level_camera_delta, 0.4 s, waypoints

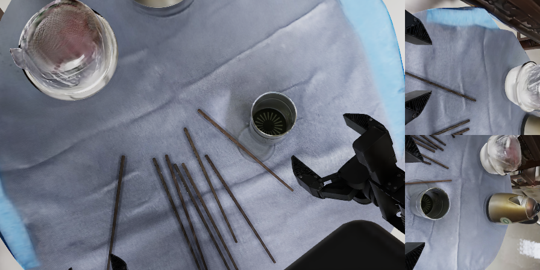R 189 1037 228, -49 63 60, 78 1 63, 108. L -192 1140 10, -24 70 67, 95 2 32, 71. Camera 1253, 0 98 21, 100 0 0

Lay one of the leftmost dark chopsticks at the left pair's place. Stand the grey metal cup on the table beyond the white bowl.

R477562522491498491500 L511532563452525495455
